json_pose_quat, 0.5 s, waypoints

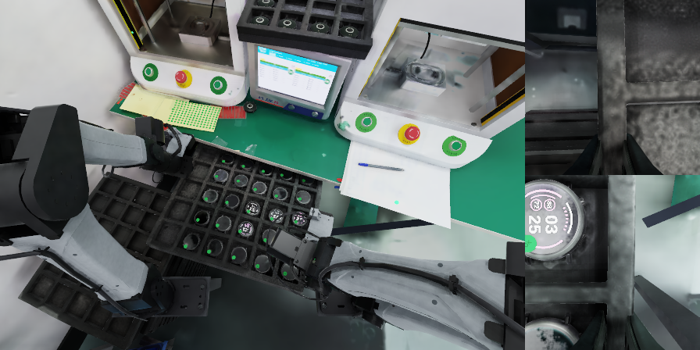R 120 -130 -38, 33 -13 -93, -28 -96 4, 15. L 364 245 -49, 34 -16 -93, -28 -96 7, 15. Camera 52 2 569, 42 0 -91, 0 -100 0
{"right": {"position": [0.120, -0.130, -0.038], "rotation": [0.044, 0.974, -0.135, 0.176], "gripper": 0.015}, "left": {"position": [0.364, 0.245, -0.049], "rotation": [0.058, 0.973, -0.134, 0.181], "gripper": 0.015}}

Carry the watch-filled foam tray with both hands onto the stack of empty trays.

{"right": {"position": [0.126, -0.127, -0.032], "rotation": [0.043, 0.970, -0.137, 0.195], "gripper": 0.000}, "left": {"position": [0.375, 0.247, -0.033], "rotation": [0.053, 0.968, -0.132, 0.206], "gripper": 0.000}}
